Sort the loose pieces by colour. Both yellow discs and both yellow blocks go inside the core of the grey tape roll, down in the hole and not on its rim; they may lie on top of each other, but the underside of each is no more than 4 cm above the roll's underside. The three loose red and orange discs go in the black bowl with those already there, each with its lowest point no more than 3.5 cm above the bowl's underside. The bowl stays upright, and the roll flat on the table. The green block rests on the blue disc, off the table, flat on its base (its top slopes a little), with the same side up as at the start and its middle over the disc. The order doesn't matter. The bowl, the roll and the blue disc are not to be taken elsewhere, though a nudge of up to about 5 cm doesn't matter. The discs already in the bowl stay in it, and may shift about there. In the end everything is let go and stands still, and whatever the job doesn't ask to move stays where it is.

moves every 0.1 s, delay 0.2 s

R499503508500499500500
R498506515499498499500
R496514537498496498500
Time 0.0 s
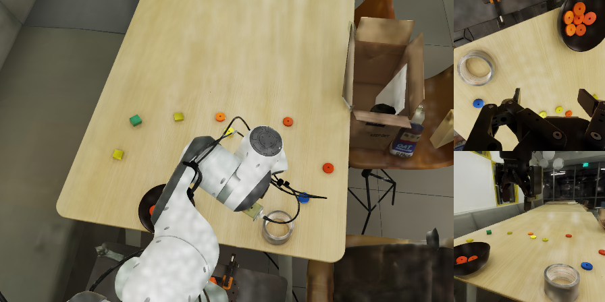C559 R506770387484596521417476550088e461676272

R494521557497493497500
R492529578495491496500
R491536591494490496500
R492541598493490496500
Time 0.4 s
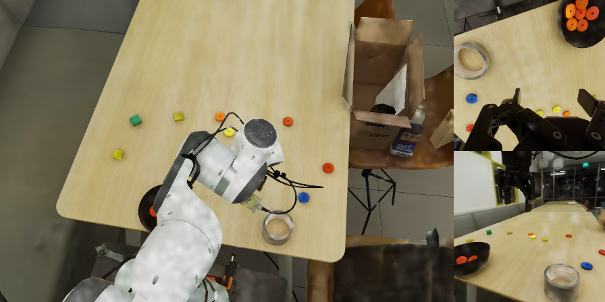C559 R503775400487597520412480543088e467671287

R493544602492490495500
R494546603492490495500
R494545603493490495500
R494545604494490496500
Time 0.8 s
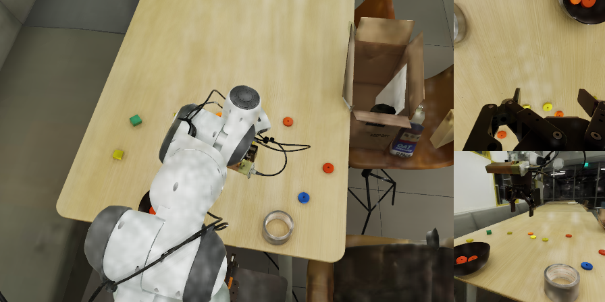C559 R500785423491599513407487535088e473668313

R495545605494490495500
R496546607494490495500
R497547607494490494500
R498547596493490495500
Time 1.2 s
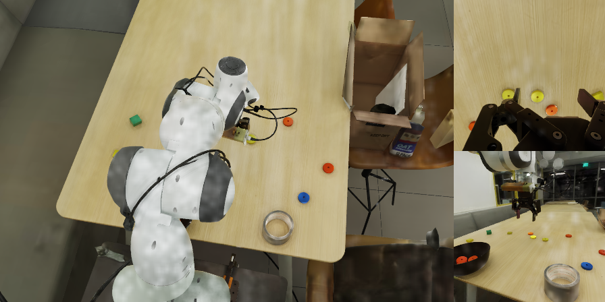C559 R497797451494600508404492526088e476676344

R498547587493491495500
R500545565494494496500
R502542547496496497500
R502533523497498498500
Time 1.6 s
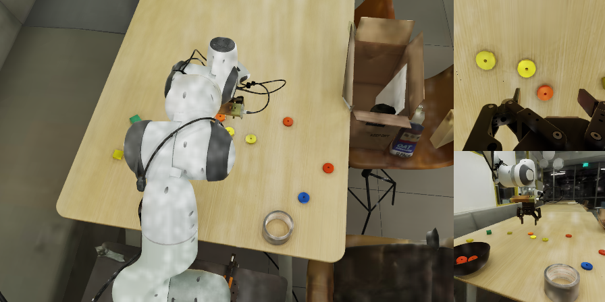C559 R495811476498600503402497517088e476691367

R502524505497499498500
R502510499
R502501498
R501495500
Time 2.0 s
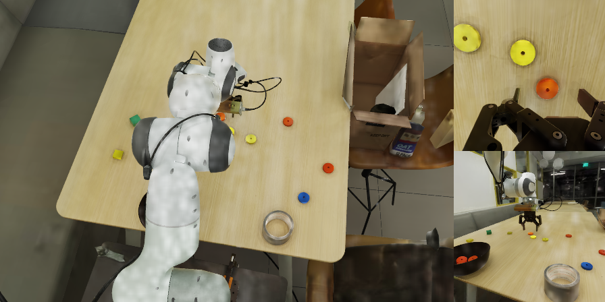C559 R495822480499600500401499516088e477701375

R501495500
R501495500
R501496499
R501496499
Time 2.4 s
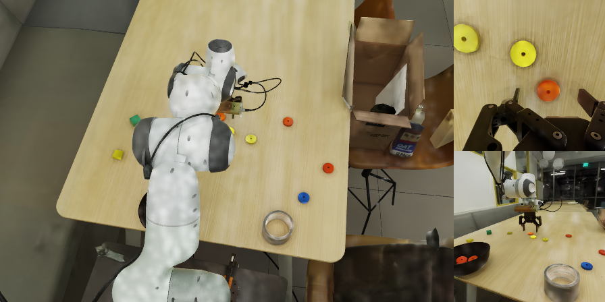C559 R495821480499600500401499515088e477701376

R500497498
R500497498
R499498497
R500498498
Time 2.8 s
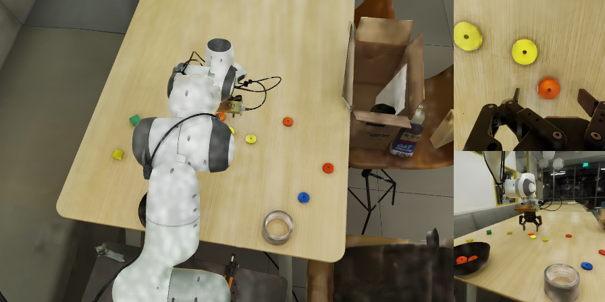C559 R496821481500600500401500515088e477701376

R500498498
R500498498
hold
hold
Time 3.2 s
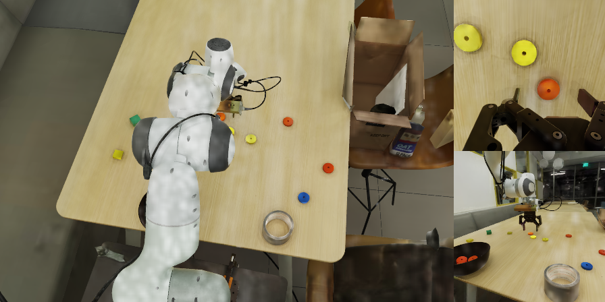C559 R495821480500600499401500515088e476701375

hold
hold
hold
R500502500500500500470
R499503502500500500470
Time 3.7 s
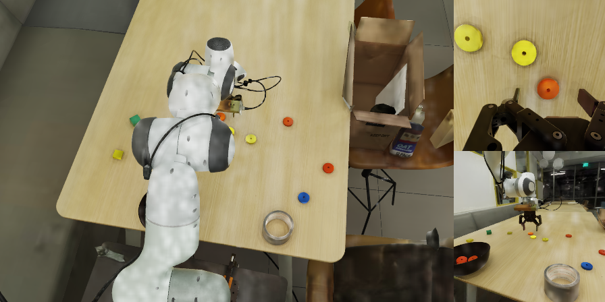C559 R495820480500600499401500515088e476701375

R499505502500500500474
R499508502500500500484
R499510502500500500494
R499512502
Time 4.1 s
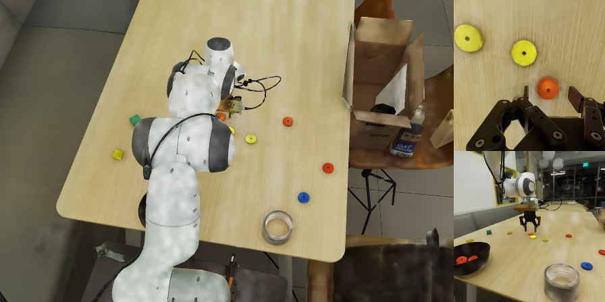C559 R495820480500600499401500515058e476701375

R499514502
R499514503
R499514504
R499514505
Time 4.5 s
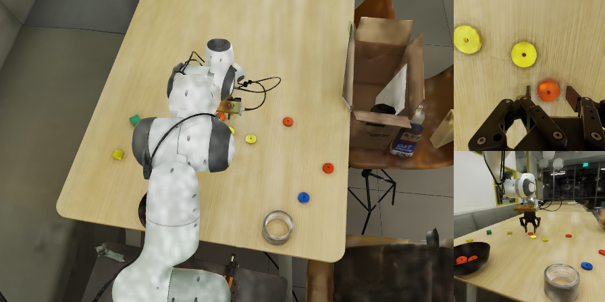C559 R495822480500600498401500515058e476701376

R499514506
R500515507
R500513508
R500511508
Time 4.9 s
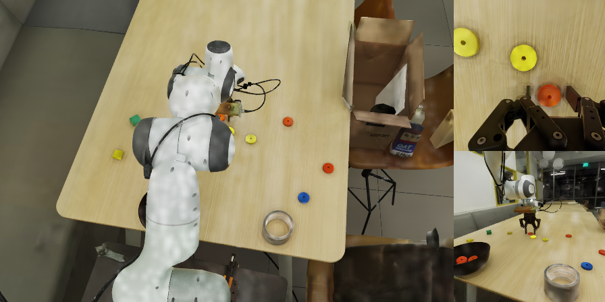C559 R495824479500600497401500515058e476702376

R500509509503500500500
R500500500500500500500
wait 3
R500496507502500500500
R500492515503500500500
R500493512503500500500
R500496507
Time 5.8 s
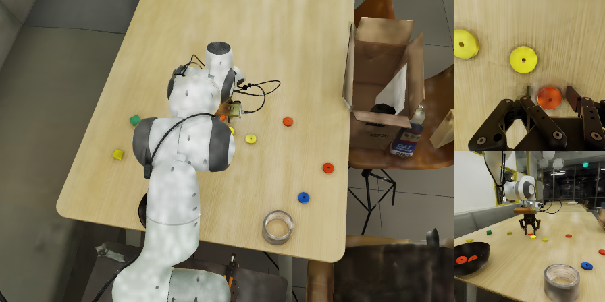C559 R495824479500600497401500515058e477702377

R500500503502500500460
R500502502501500500460
R500502502501500500460
R499503502501500500460
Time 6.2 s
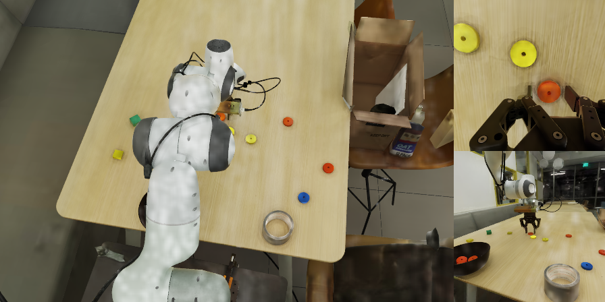C559 R495823480500600499401500515044e476702376

R499494502501500500465
R499486502501500500465
R496464494501499500465
R493445486501498500490
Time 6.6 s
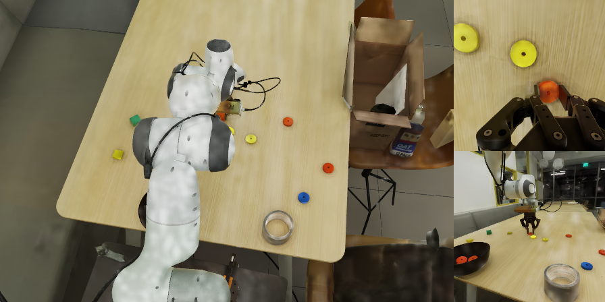C559 R495822481500600499401500515036e476701375

R483438461500496500490
R475439439500494500490
R466456416500492500490
R461473402500490501490
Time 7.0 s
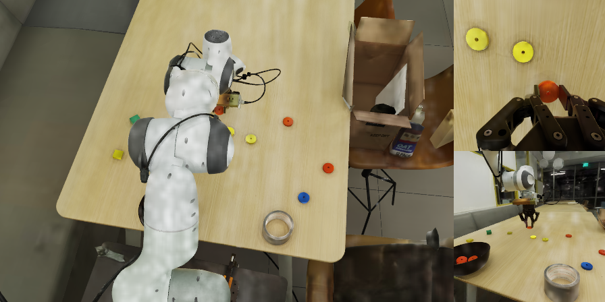C559 R493807477500600500401500513036e475692367

R459487395501489501490
R459496395502489501490
R461498396503488500490
R462497398503488500490
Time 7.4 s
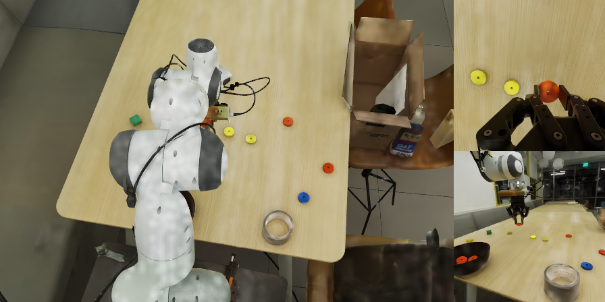C559 R481801450500600497400500505036e472677348

R462496401504488500490
R462494404505488501490
R463496412505489501490
R464499420506489501490
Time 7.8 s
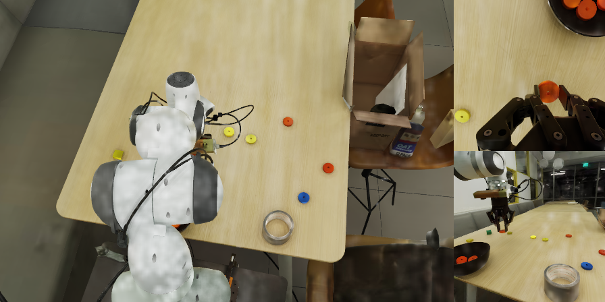C559 R469802421500600495400500495036e470669327

R469508434506491501490
R474515445506493501490
R483525467505496501490
R490533485505498502490
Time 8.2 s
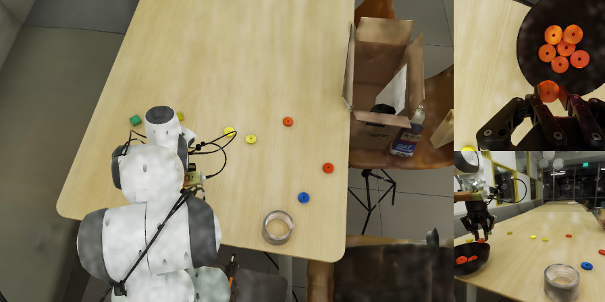C559 R460805398501600496401501484036e469666310

R495530495504500502490
R497526498503500502490
R497516502502500502490
R497508507503501502490
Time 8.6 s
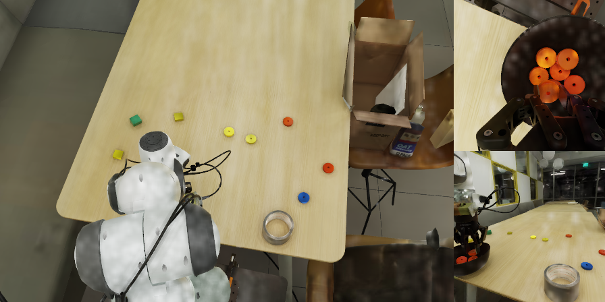C559 R458813390501600498402501482036e469666308

R497502510503501502490
R497500511503501502490
R497500511503501502490
R497500511503501502490
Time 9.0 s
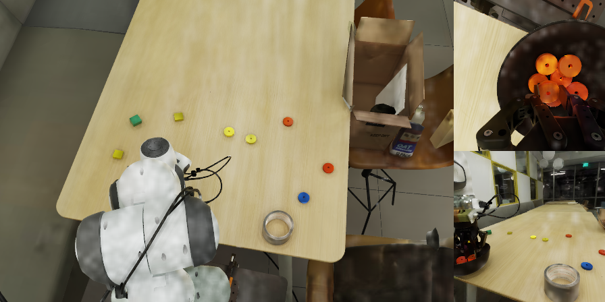C559 R458816389501600498402501482036e469666311

R497500509
R498500506
R499500504
R499500503
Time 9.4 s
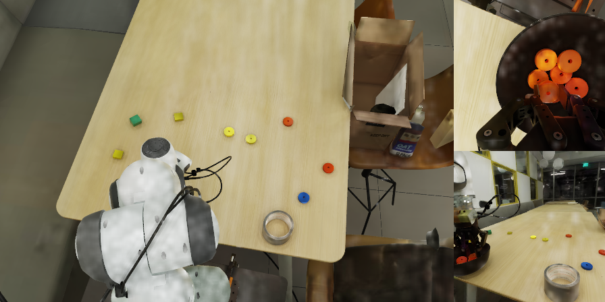C559 R458816391500600500401500484036e468666311

R499499503
R500499502
hold
hold
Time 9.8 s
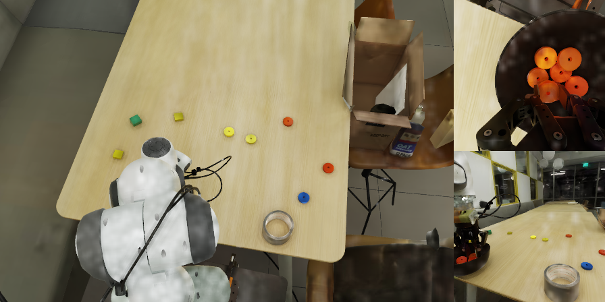C559 R457815392499600500401499483036e468666312

hold
hold
R501500499499500499514
R501501499499500499509
R501494499499500499509
